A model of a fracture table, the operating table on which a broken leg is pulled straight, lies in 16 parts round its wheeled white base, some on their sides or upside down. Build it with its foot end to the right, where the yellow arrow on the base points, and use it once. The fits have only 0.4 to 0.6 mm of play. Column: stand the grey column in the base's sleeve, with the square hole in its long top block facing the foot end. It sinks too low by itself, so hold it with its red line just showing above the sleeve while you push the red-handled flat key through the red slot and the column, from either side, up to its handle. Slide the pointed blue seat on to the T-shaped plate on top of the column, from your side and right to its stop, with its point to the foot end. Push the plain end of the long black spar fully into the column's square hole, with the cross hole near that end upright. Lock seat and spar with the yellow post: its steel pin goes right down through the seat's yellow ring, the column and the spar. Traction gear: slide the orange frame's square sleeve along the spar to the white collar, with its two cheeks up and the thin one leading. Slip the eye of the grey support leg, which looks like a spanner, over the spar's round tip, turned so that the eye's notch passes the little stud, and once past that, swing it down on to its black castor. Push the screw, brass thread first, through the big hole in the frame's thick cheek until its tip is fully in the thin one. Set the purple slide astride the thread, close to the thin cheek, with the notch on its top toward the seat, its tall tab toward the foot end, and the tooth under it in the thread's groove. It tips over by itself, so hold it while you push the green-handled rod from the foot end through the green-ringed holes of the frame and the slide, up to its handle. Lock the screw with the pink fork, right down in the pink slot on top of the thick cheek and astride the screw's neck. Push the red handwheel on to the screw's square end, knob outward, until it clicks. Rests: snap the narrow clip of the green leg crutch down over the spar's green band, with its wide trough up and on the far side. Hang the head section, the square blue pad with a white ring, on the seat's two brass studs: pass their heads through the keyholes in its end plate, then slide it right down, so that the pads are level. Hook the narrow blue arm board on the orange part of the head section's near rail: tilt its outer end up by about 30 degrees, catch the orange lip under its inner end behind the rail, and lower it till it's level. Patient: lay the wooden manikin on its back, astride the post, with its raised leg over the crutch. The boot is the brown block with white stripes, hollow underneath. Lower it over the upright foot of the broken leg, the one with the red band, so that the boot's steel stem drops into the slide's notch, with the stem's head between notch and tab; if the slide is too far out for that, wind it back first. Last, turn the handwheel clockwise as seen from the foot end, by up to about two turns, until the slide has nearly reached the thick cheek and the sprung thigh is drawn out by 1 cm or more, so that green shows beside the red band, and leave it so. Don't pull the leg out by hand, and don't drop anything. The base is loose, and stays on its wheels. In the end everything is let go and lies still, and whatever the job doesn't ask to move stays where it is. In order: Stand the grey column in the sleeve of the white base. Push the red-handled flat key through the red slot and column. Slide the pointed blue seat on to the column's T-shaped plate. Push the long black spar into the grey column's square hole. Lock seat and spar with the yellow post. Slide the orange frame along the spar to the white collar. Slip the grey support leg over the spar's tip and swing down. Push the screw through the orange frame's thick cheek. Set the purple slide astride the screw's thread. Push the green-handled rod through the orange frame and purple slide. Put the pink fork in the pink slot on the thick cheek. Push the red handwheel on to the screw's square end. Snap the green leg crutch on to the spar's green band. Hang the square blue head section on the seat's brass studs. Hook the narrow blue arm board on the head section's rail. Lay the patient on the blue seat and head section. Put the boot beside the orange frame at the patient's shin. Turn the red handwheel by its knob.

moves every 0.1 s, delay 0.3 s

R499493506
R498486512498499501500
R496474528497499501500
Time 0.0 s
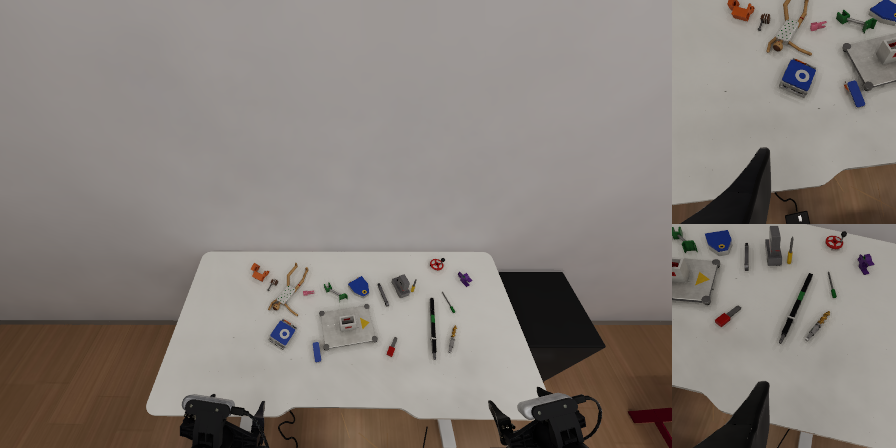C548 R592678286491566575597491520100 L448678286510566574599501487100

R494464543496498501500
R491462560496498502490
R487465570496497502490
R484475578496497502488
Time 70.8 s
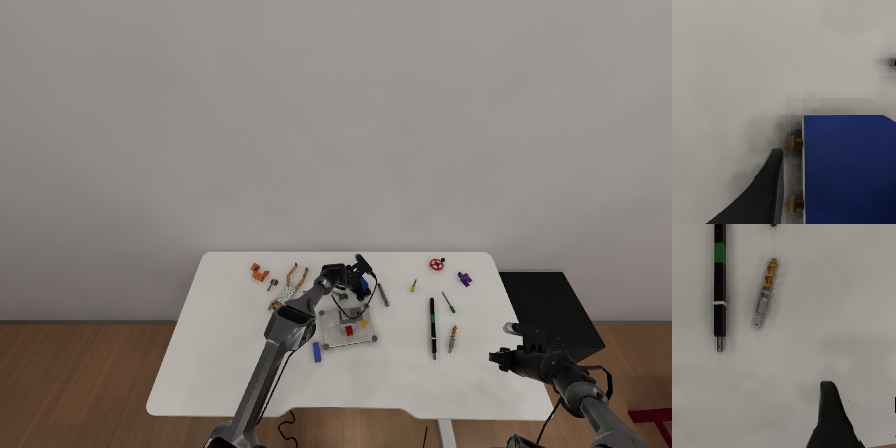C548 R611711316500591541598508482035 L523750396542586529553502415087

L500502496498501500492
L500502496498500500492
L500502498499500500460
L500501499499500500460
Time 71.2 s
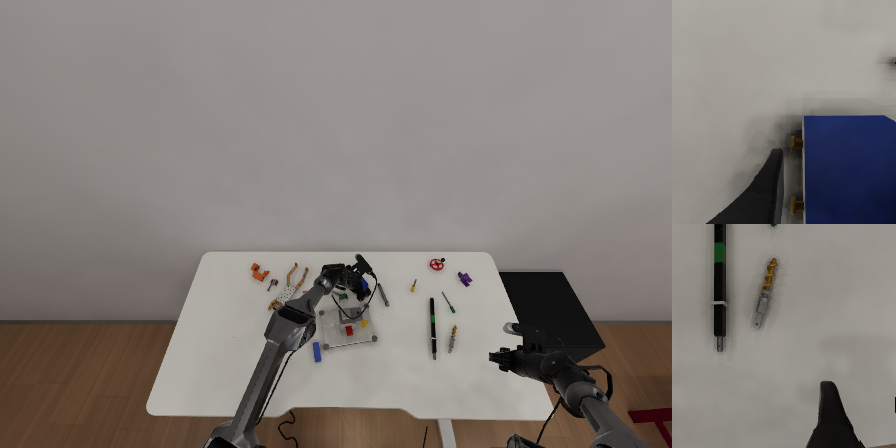C548 R611711316500591541598508482035 L523750396542586529553502415085

L500501499500500500460
L500501499500500500460
L500501499500500500460
hold
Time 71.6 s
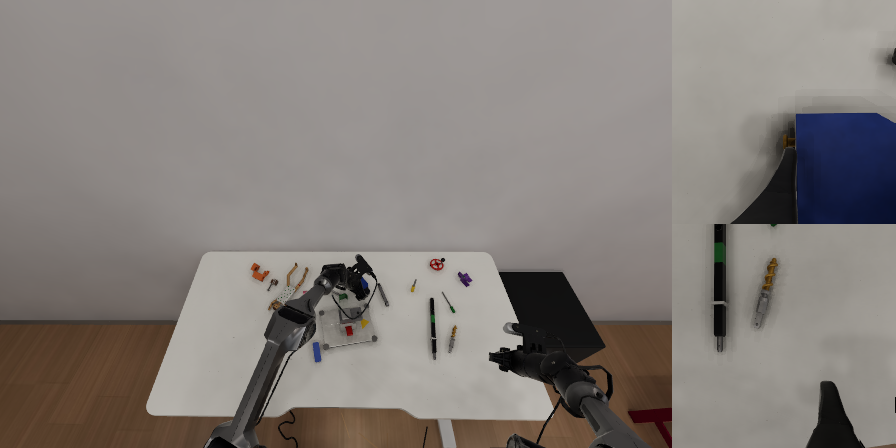C548 R611711316500591541598508482035 L523751395542586528553501415074

L500489500
L500476500
L499456493499495501490
L499437488498490502490
L498423477499481503490
L496419466499475504490
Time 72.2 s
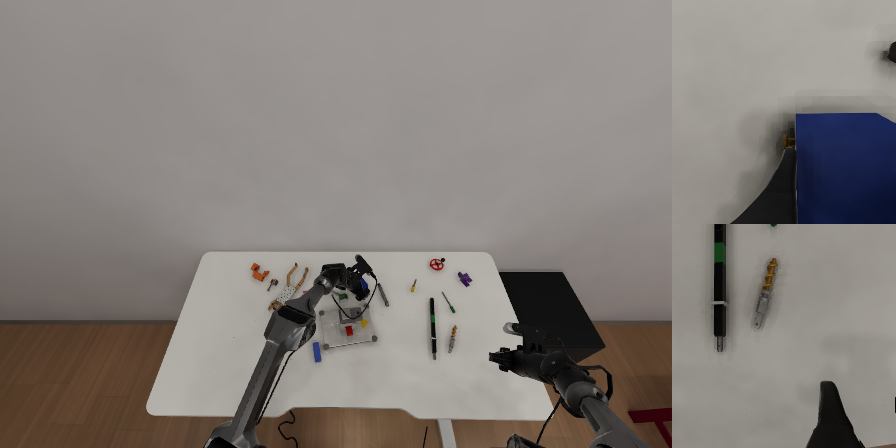C548 R611711316500591541598508482035 L522749394541587526553500415074

L490422457501471502490
L486426456504470501490
L482435455507470498490
L480443454509471496490
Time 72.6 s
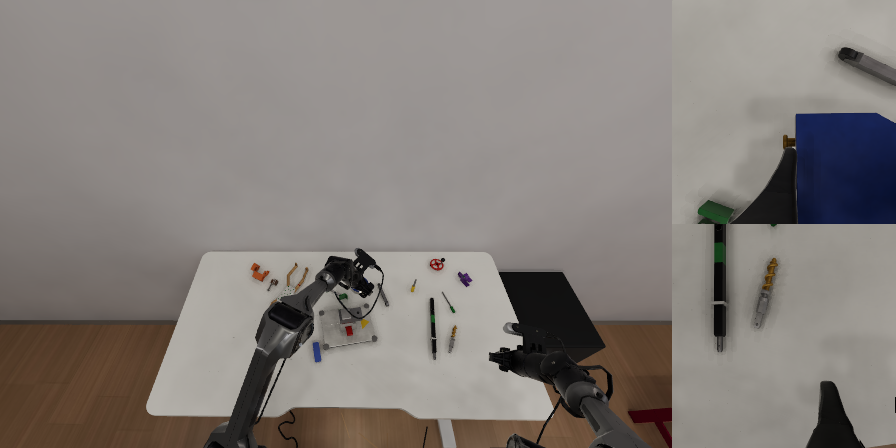C548 R611711316500591541598508482035 L521728384530591529569500428074

L483468457508472496490
L486490459507474496490
L491512463506477496490
L494525464505479496490
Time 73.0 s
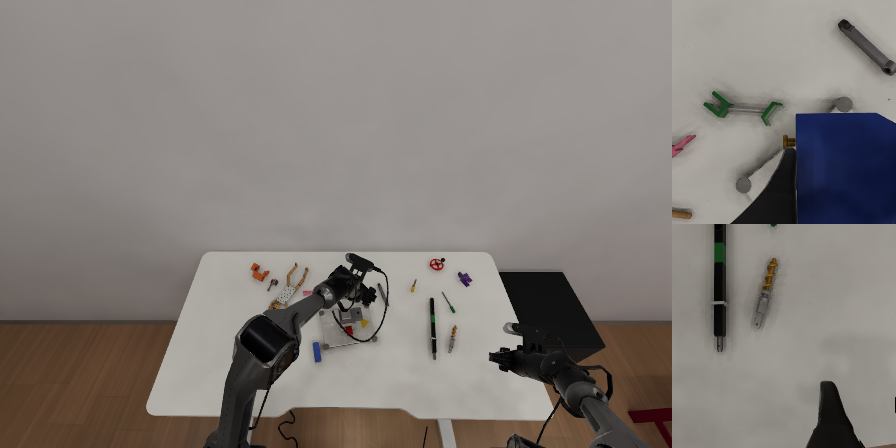C548 R611711316500591541598508482035 L514710367517590540589504454074

L499527466505483495490
L501525468505485493490
L503519474504489493490
L503514479504492493490
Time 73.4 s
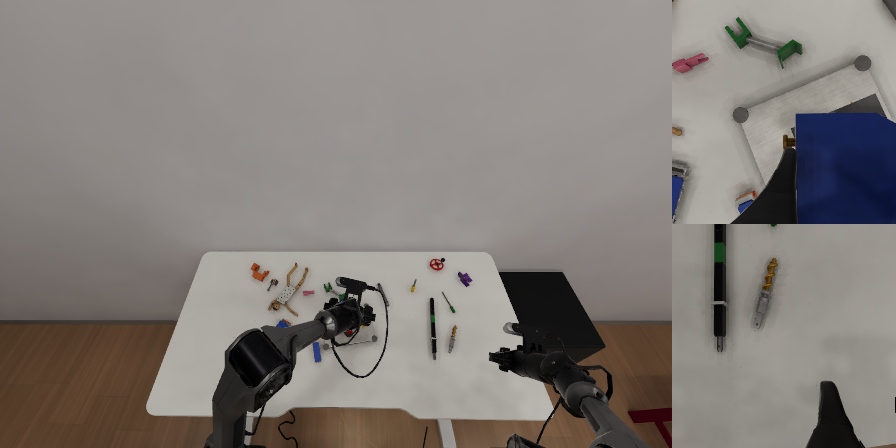C548 R611711316500591541598508482035 L509716352505588547598506479074

L503509490503495495490
L502506498502497496490
L501502507501499497490
L500500512
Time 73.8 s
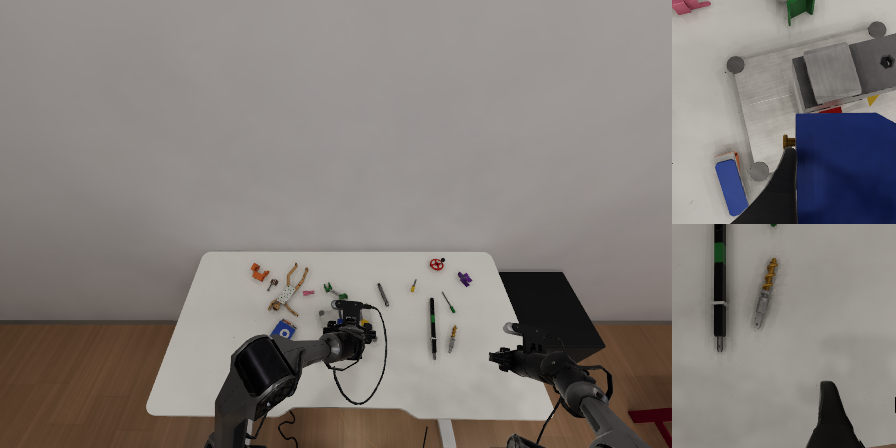C548 R611711316500591541598508482035 L509723342503586551600501492074

L499500513
L499498513
L500498510
L502497507
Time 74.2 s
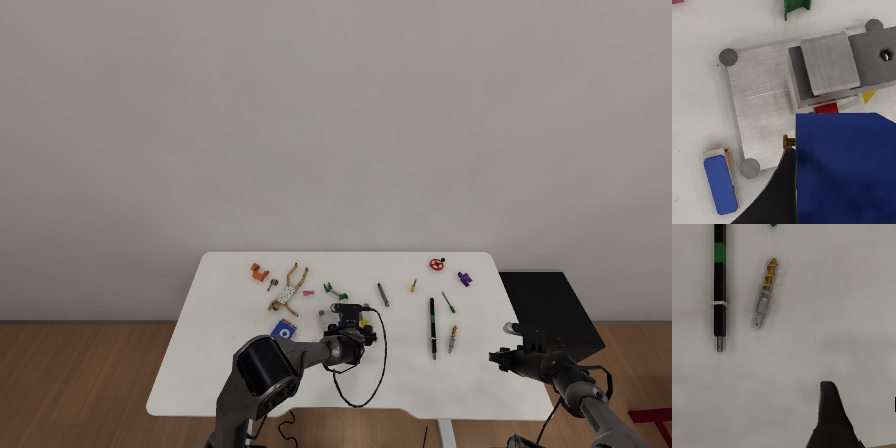C548 R611711316500591541598508482035 L509724342505586551600498494074

L503498506
L502498505
L502498505
L502498505
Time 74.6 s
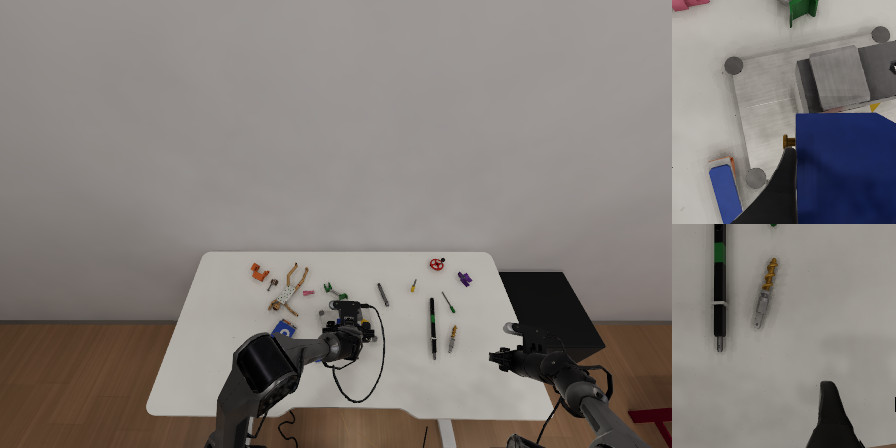C548 R611711316500591541598508482035 L508724344504586551600499494074

L502498504
L501498502
hold
hold
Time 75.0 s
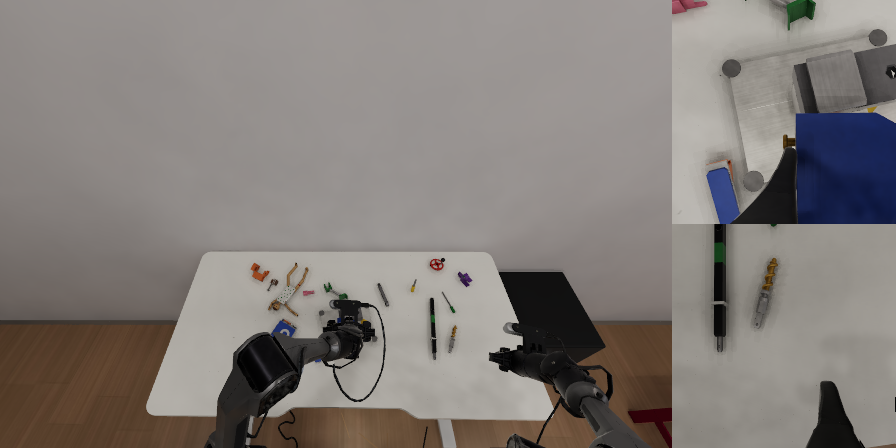C548 R611711316500591541598508482035 L509724345505586551600498494074

hold
L500500501
L500501501
hold
L501502500501500501490
L501502500
L501502500
hold
L501501500
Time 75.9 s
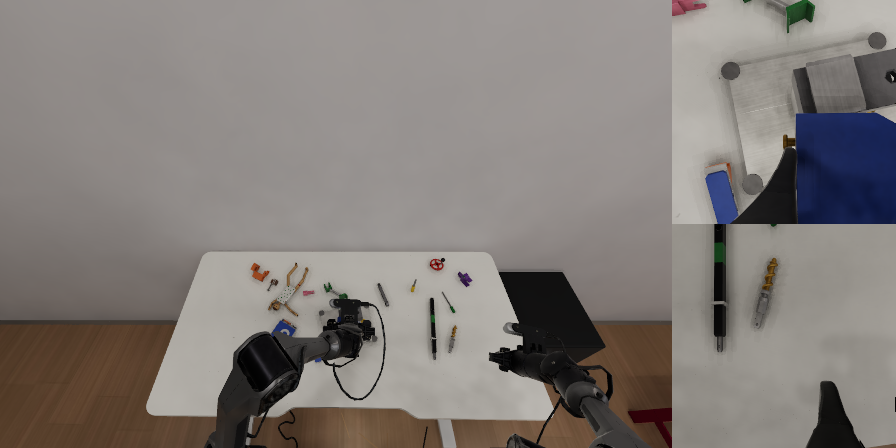C548 R611711316500591541598508482035 L509724346505586551600498494074

L502501500
L503501500
L503501500
L503501500
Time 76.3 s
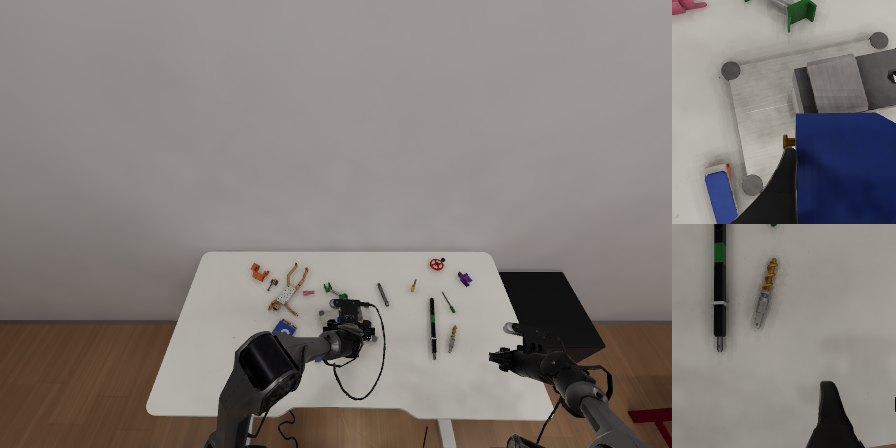C548 R611711316500591541598508482035 L509725346505586552600498494074

L503501500
L503501500
L504501500
L504501500
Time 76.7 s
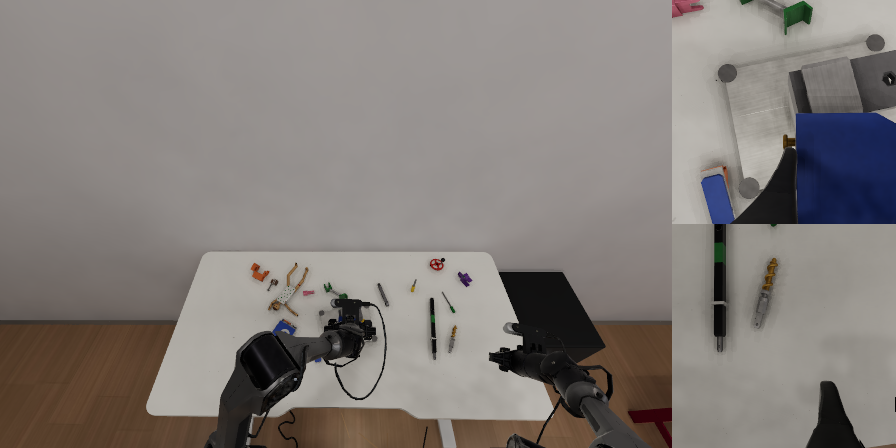C548 R611711316500591541598508482035 L510724346505585552600498494074

L504501500
L503501500
L503501499
L502501500
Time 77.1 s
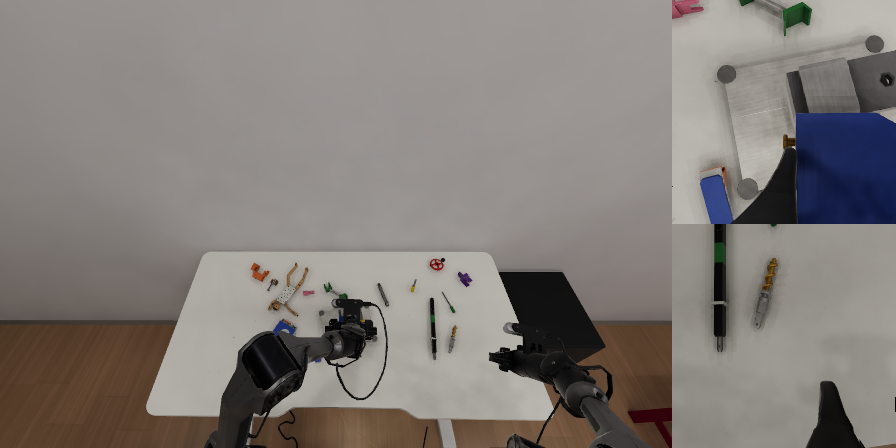C548 R611711316500591541598508482035 L510724346504585552600498494074

L502501500
hold
hold
hold
hold
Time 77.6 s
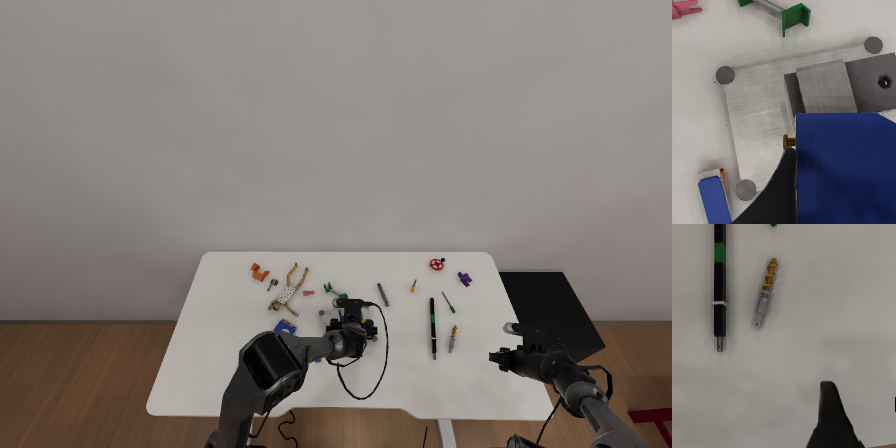C548 R611711316500591541598508482035 L511725347504585552600499494074

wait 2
L501500500499496500490
L502500502499492500490
L503499503499489500490
L503499503498488499490
L502499504499489500490
L501499506499490500490
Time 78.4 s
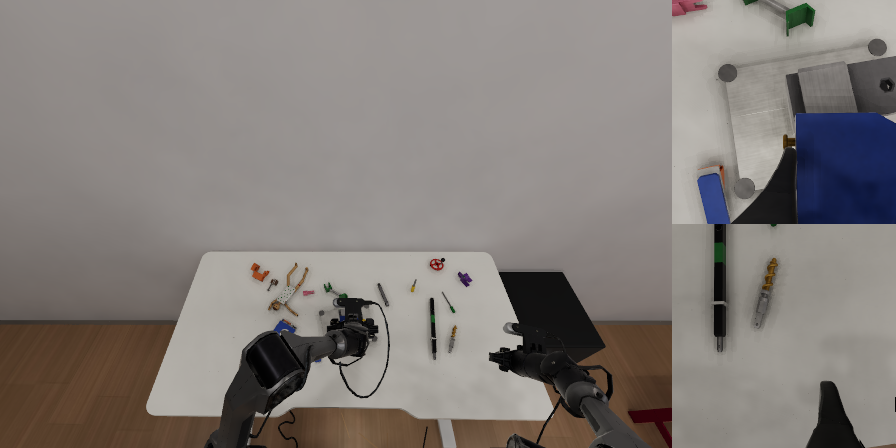C548 R611711316500591541598508482035 L511725347501585552600499499074

L500499505500492501490
L499499504500494501490
L499499502500496500490
hold
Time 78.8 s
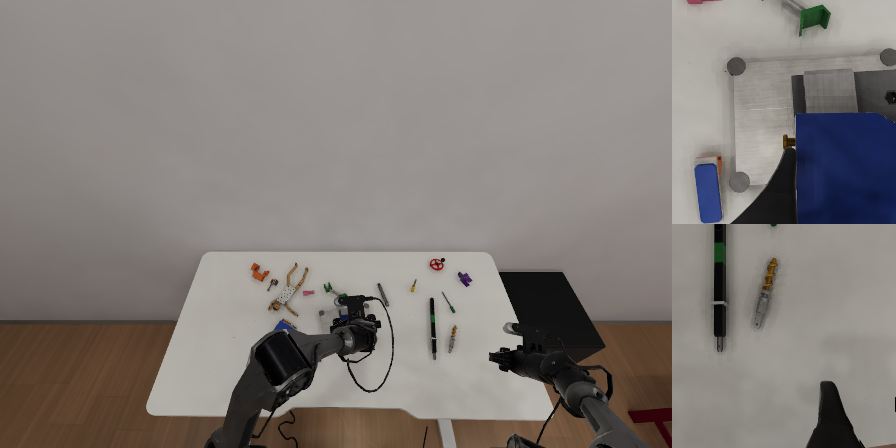C548 R611711316500591541598508482035 L512725349494586551599500511074

hold
hold
L499499506500499500507
L498499511
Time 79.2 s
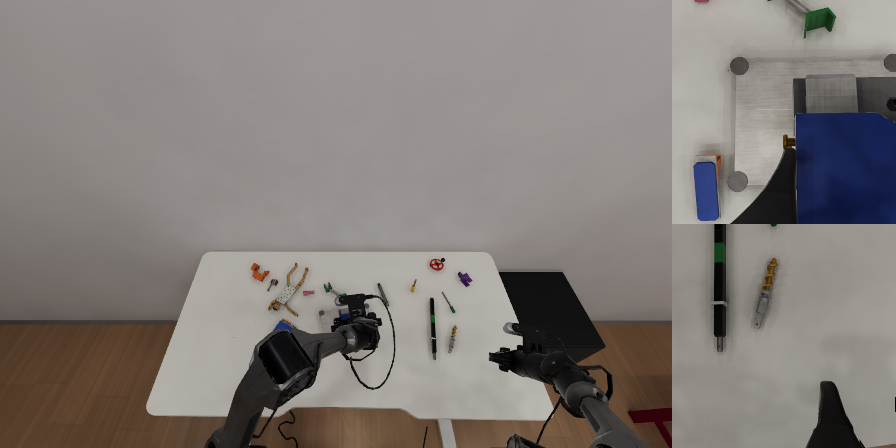C548 R611711316500591541598508482035 L512725349492586551599501514074

L497499515
L496499518
L495499518
L495499518
